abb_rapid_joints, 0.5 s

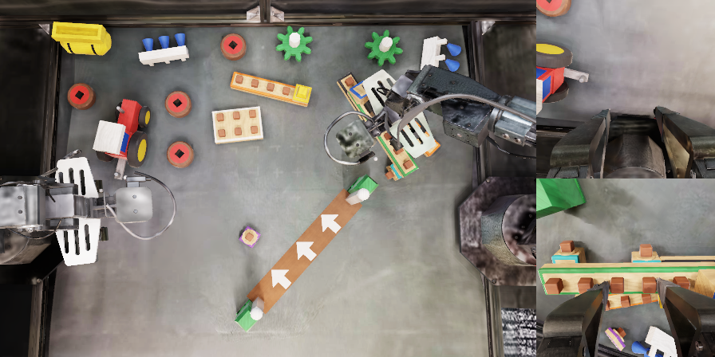R joints -36 -1 31 -1 60 -66, 186 -218 75, -1 -2 -100, 85 52 -2, 45. L joints 6 -27 42 1 74 -4, 25 272 140, 0 -1 -100, -99 -13 0, 45. Camera -6 -8 861, 12 1 -99, 0 -100 -1
T_ROB_R: MoveAbsJ [-36.0,-0.6,31.0,-1.0,60.1,-66.1], vmax, fine, tool0;
T_ROB_R: g_MoveTo 45.2;
T_ROB_L: MoveAbsJ [5.7,-26.9,42.5,0.7,73.6,-3.5], vmax, fine, tool0;
T_ROB_L: g_MoveTo 44.8;

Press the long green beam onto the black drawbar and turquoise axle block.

T_ROB_R: MoveAbsJ [-36.1,0.2,31.9,-1.0,58.5,-65.6], vmax, fine, tool0;
T_ROB_R: g_MoveTo 0.0;
T_ROB_L: g_MoveTo 45.6;
